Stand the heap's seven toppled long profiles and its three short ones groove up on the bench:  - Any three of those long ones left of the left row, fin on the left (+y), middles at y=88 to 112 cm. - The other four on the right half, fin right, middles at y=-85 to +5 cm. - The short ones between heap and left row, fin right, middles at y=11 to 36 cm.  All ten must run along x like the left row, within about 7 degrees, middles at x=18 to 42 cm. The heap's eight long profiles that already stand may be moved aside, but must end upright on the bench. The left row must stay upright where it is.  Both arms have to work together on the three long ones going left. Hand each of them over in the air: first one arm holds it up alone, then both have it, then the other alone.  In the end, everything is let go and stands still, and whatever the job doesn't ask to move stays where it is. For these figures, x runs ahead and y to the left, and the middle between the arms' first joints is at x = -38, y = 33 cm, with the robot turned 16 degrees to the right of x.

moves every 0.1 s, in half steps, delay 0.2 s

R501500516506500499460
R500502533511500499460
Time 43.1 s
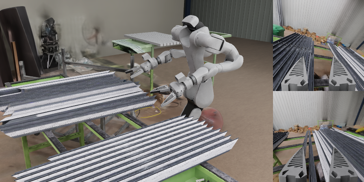C520 R484654764412535469467501594119e644614797 L527655641412535468457467584119e676614711

R504506561522502497460
R506508580530502498460
R505510608540502498460e503480542
R506512623546502495479e501480548
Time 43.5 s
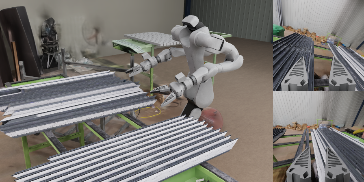C520 R484654778411540477468485594035e644613801 L527655641412535468457467584119e676614711

R503514626546502495500
R502516628545502497500
R500520631544502499500
R497520629544502499500
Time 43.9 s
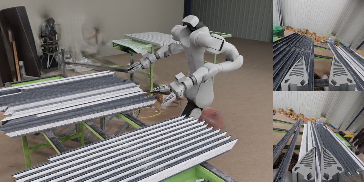C520 R484656801412546491470460586023e644610808 L527655641412535468457467584119e676614711

R495522628541500499500
R492522628540500501500
R490524631540502501500
R487524629540502503500
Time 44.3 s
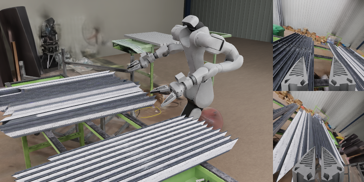C520 R482660830412546507471434569023e642609816 L527655641412535468457467584119e676614711

R482524628538500504500
R478526627536500505500e470514542
R473526626535500507500
R470528624534500506500
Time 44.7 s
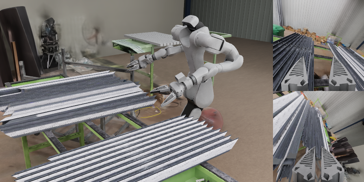C520 R479666856411541520473417549023e637611823 L527655641412535468457467584119e676614711

R466530623531500509500
R464530622530502510500
R461536619527502511500
R458540614525502510500
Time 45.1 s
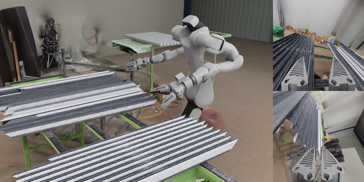C520 R475671879409531528478408532023e628616829 L527655641412535468457467584119e676614711

R454544611523502510500
R450544611521502512500
R445546607519504512500
R441546606517504513500
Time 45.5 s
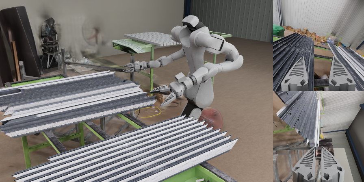C520 R468680902408520534485403516023e612627833 L527655641412535468457467584119e676614711

R442538592512504514500
R446530577510504513500
R461510543505504509500
R470500530502502507500
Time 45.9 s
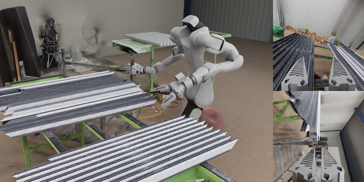C520 R459691922408509539493400506023e584637834 L527655641412535468457467584119e676614711

R474508523504500505500
R481502518
R483486509
R490492500
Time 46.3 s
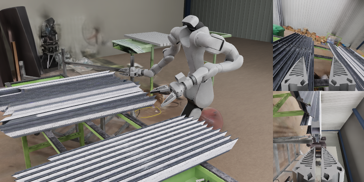C520 R456692926409507540495400505023e568639832 L527655641412535468457467584119e676614711

R495500496e507502501
R495500496e512502501
R498494506
R502498507
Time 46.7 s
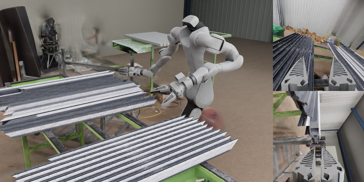C520 R455692925408506540496400505023e563639832 L527655641412535468457467584119e676614711

R500496503
R499496502e511502499
Re511502499
R499494504
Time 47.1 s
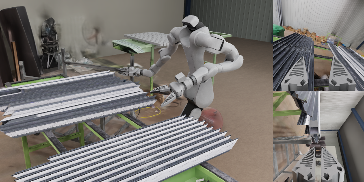C520 R455692925408506540496400506023e563639832 L527655641412535468457467584119e676614711

hold
hold
hold
hold
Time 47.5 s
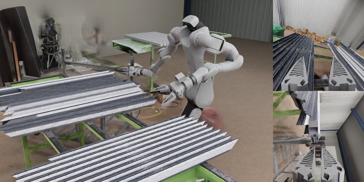C520 R455692926408506540496400505023e563639832 L527655641412535468457467584119e676614711

hold
hold
R478500483
R453500466
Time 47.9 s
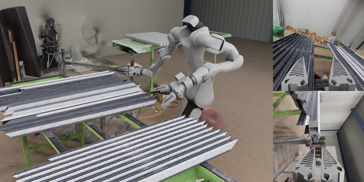C520 R455692926408506540496400505023e565639833 L527655641412535468457467584119e676614711

R452504461e557492518
R467510464
R480508480
R485506486
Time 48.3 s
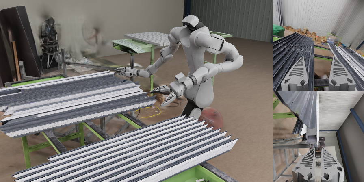C520 R445691919408505540497400504023e569638835 L527655641412535468457467584119e676614711

R495506494
R496506495
R498504493498500499478
R499504494498500499478
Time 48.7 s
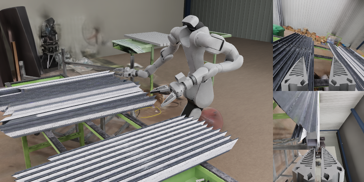C520 R443691918409505540496400504014e570638835 L527655641412535468457467584119e676614711

R501502498500500500494
R505502504
hold
hold
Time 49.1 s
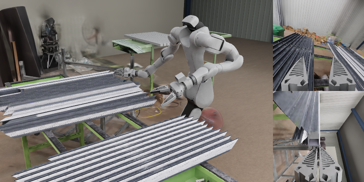C520 R444691918409506540496400505005e571638835 L527655641412535468457467584119e676614711

R501488493
R503476490501502498496
R514456488502504494496
R522440484505504491496
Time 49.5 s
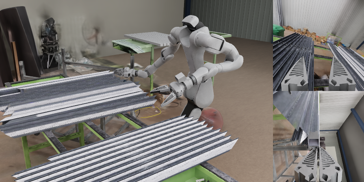C520 R443689916409505541496400505005e575635837 L527655641412535468457467584119e676614711

R546430480507504488496
R563428480507504485496
R581432484507506485496
R587436486505508486496
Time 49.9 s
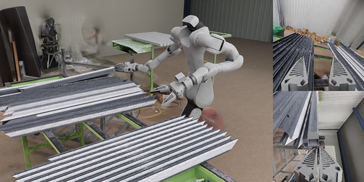C520 R448672912410508544492400501005e592623845 L527655641412535468457467584119e676614711

R594442487504510488496
R598444485504510488496
R606460481503512490496
R611474477503512492496e587456469
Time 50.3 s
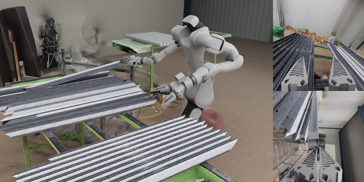C520 R466657907414513549484401499005e612608847 L527655641412535468457467584119e676614711

R614484474504514495496e582468460
R615488475502516497496
R611504474500514500496
R608514475499514502496
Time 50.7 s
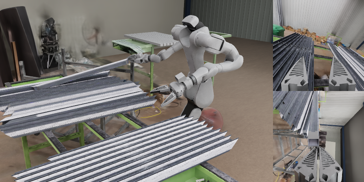C520 R484654901418515556482402499005e625601842 L527655641412535468457467584119e676614711

R582538482499510504496
R554554489498508506496
R533568493495504509496
R522570492496504512496e499562462
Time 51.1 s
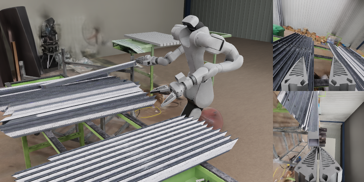C520 R500661896422513561484401502005e634602833 L527655641412535468457467584119e676614711

R519572492496502512496e495568458
R517574491496502512496
R516566492497504510496
R512558494498504509496
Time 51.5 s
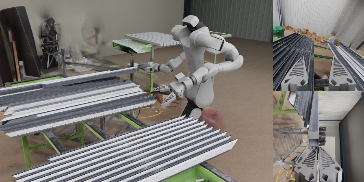C520 R505675894422509562492400505005e633612827 L527655641412535468457467584119e676614711

R506540495498502506496
R505530496498500506496e496532466
R502516497e501522473
R501508498
